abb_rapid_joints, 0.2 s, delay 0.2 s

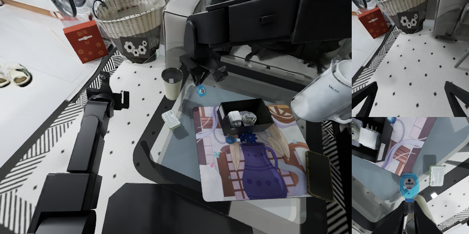R joints -88 14 112 -84 71 37 -69, 571 -47 197, -11 -7 -99, -49 87 0, 13. L joints 6 -8 1 86 0 0 -36, 611 279 72, 83 11 -54, 3 -99 -15, 99. Torso joints 200. Base. Camera 216 23 581, 50 0 -87, 2 -100 2
T_ROB_R: MoveAbsJ [-88.0,13.8,112.2,-83.7,71.3,36.9,-68.5], vmax, fine, tool0;
T_ROB_R: g_MoveTo 12.8;
T_ROB_L: MoveAbsJ [6.4,-8.3,1.1,85.9,-0.4,-0.4,-35.5], vmax, fine, tool0;
T_ROB_L: g_MoveTo 99.3;
Set_torso [200.0];
Set_base [0.0,0.0,0.0];

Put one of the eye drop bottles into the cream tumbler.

T_ROB_R: MoveAbsJ [-87.8,10.2,111.5,-77.0,73.6,31.2,-67.0], vmax, fine, tool0;
T_ROB_R: g_MoveTo 0.0;
